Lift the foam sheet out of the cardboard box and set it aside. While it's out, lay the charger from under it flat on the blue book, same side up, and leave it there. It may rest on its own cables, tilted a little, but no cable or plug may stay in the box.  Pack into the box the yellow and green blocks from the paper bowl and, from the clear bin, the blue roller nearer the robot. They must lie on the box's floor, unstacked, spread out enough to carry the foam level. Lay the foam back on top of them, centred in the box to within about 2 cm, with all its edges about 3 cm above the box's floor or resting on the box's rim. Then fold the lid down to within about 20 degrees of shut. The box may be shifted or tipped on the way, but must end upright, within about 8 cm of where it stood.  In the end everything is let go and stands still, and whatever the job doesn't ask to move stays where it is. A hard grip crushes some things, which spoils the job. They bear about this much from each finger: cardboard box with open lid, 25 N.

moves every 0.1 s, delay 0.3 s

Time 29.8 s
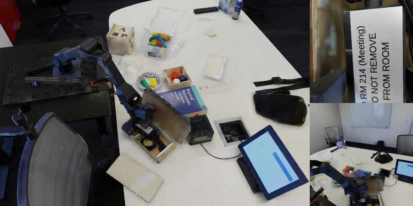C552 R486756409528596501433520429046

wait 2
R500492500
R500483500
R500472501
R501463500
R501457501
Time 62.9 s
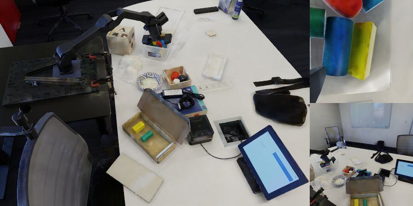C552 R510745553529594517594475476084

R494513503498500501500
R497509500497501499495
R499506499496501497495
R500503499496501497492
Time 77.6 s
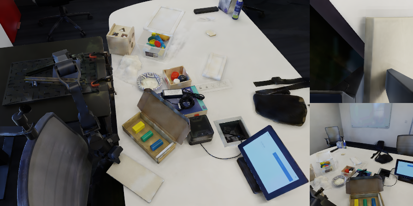C552 R458761361556574463562433460015

R500501501501500500495
R500500499500500500506
hold
hold
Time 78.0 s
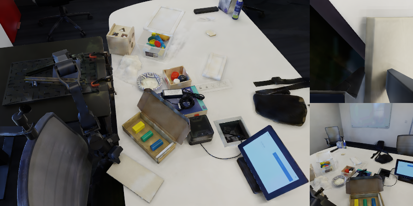C552 R458761361556574463562433460015

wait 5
R500485500
R500470501
R505464503
R508465505
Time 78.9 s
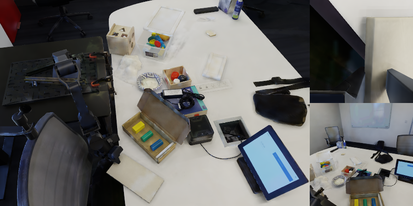C552 R458761361556574463562433460015

R520470510
R528476515
R539477520
R546474524
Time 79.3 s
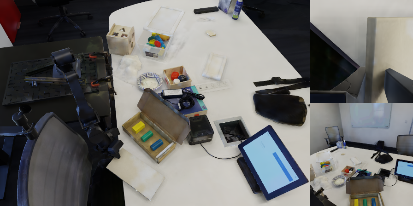C552 R460749363556575463563433459014

R544476526500501498500
R538480526
R526488532500505499500
R519493538500508499500
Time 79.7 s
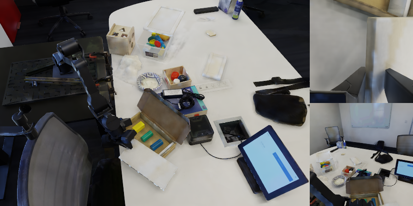C552 R475740371555575463563434460014

R509499546501511499500
R504503550501513499500
R494505552501511499500
R487505551500508499500
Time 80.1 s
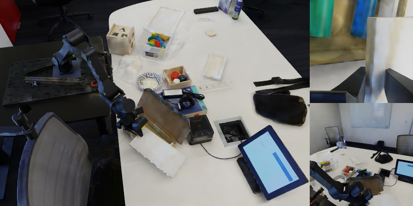C552 R485736385553575459559433455014

R482503542500504499500
R481503534
R489501517
R498498505
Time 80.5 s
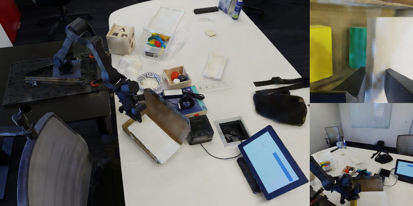C552 R482738405547575452553433447014

R502497499
R501497499
R501498499
R501498499
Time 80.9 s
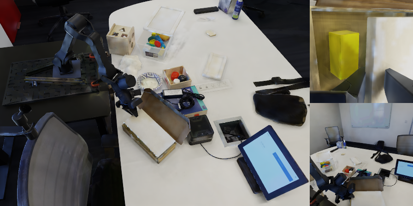C552 R478738411546575452553433447014

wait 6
R496509505503499503500
R493518509506499506500
R493521509506499506500
R495519506504499504500
R498514502
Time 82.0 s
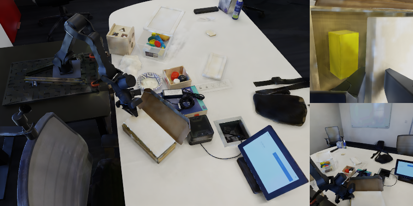C552 R477739412545576453554435446014

R500512500
R502507497
R504502495
R503501497
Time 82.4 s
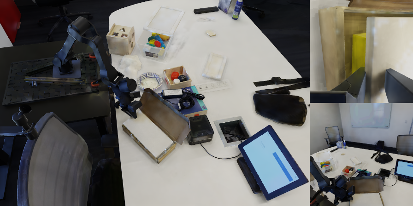C552 R476746414542580457557440444014

hold
R500501501500500500516
R499502501500500500516
R499502501500500500509
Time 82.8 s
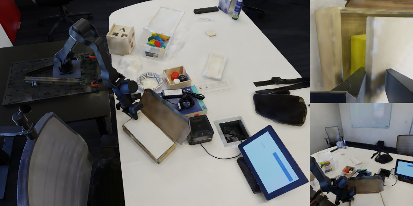C552 R477747413542580457557440444014

hold
hold
hold
hold
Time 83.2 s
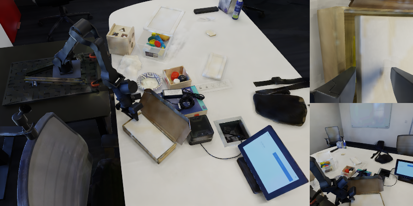C552 R476747413542580457557440444030

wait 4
R497499502503500503500
R496497503506500506500
R497494504506500506500
R496495505506500506500
R498487504504500504500
